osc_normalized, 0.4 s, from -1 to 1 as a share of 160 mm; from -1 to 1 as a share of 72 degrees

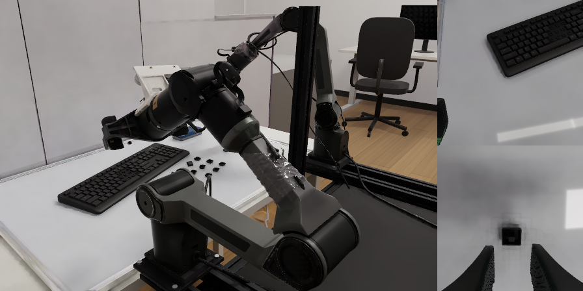R 313 -220 62, 4 1 -100, -3 -100 -1, 25. L 103 291 253, 83 -10 -55, -15 -99 -5, 100. Camera -427 667 480, 61 -70 -36, -75 -66 0

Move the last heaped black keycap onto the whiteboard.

[-0.013, 0.005, -0.115, -0.004, 0.024, -0.002, 0.51, 0.000, 0.000, 0.000, 0.000, 0.000, 0.000, -1.00]
